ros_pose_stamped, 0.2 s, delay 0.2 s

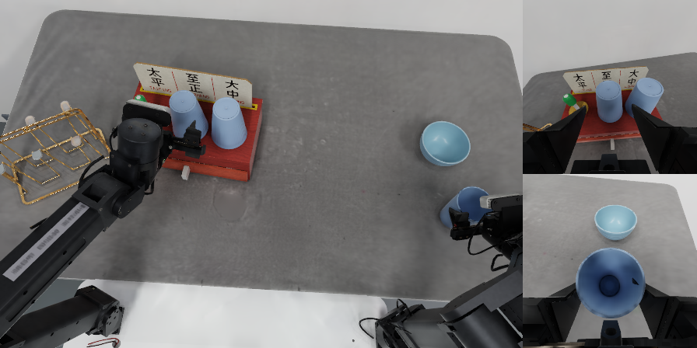R 271 -484 76, 69 13 -71, 18 -98 0, 75. L 371 172 227, 86 -12 -49, -16 -99 -3, 77. Camera -1 -8 876, 38 0 -92, 5 -100 2
right_pose: {position: {x: 0.2706, y: -0.4836, z: 0.0760}, orientation: {x: -0.920, y: -0.085, z: -0.381, w: 0.036}}
right_gripper: {position: 0.0746}
left_pose: {position: {x: 0.3710, y: 0.1716, z: 0.2266}, orientation: {x: 0.860, y: -0.076, z: 0.505, w: 0.028}}
left_gripper: {position: 0.0766}

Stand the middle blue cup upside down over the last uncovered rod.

right_pose: {position: {x: 0.2714, y: -0.4672, z: 0.1137}, orientation: {x: -0.919, y: -0.072, z: -0.383, w: 0.063}}
right_gripper: {position: 0.0554}
left_pose: {position: {x: 0.3557, y: 0.1584, z: 0.2279}, orientation: {x: 0.852, y: -0.042, z: 0.509, w: 0.119}}
left_gripper: {position: 0.0783}
